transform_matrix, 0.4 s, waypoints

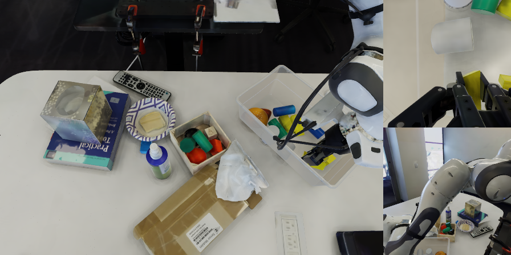R 579 391 29, 2 -26 -97, -64 74 -21, 22. Camera 810 64 687, -45 0 -89, 1 100 0
matrix: -0.766 -0.642 0.022 0.579 -0.625 0.738 -0.255 0.391 0.148 -0.209 -0.967 0.029; gripper: 0.022

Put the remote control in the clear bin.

matrix: -0.763 -0.646 0.011 0.577 -0.628 0.737 -0.251 0.390 0.154 -0.199 -0.968 0.029; gripper: 0.036
